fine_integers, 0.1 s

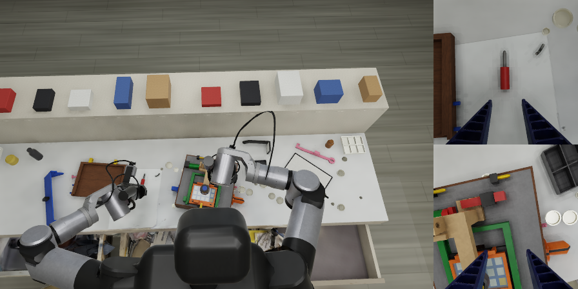R 400 -72 143, 26 -2 -97, -38 -92 -8, 48. L 398 297 61, 49 -8 -87, -16 -99 0, 39. Camera -1 -26 1341, 42 -2 -91, -4 -100 1
40043,-7241,14272,-30238,6135,-4060,4815,39821,29660,6083,29826,-2408,7939,3917

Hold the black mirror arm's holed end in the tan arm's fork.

41178,-10336,13296,-30043,5538,-5527,3226,39817,29691,6084,29822,-2399,7939,3984
